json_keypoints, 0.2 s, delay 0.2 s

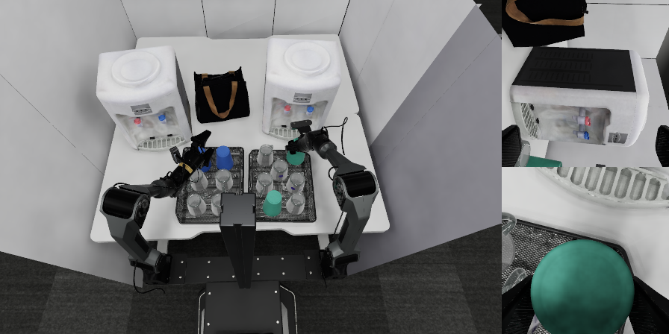R 440 -226 129, 42 7 -90, 18 -98 1, 61. L 406 129 225, 85 -53 -8, 8 -2 100, 99. Camera -162 -4 1091, 47 -2 -88, -3 -100 1
{"right": {"points": [389.4, -234.5, 237.1, 432.9, -186.6, 128.2, 447.3, -266.3, 128.9]}, "left": {"points": [304.0, 192.7, 234.2, 410.4, 128.1, 283.9, 400.7, 130.7, 165.4]}}

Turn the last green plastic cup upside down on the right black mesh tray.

{"right": {"points": [387.2, -230.7, 231.3, 430.8, -187.9, 122.2, 443.5, -257.0, 122.8]}, "left": {"points": [305.4, 194.2, 228.8, 413.5, 130.0, 275.3, 400.7, 133.7, 156.4]}}
